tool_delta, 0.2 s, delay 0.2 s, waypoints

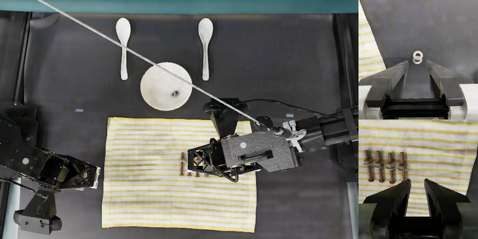R 86 733 102, -1 100 5, 100 1 1, 18. L -253 762 77, 1 100 -1, -99 1 15, 24. Camera 797, -1 96 27, 100 1 0

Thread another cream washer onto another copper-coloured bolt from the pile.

R509534483500499492501 L500500500499500499501
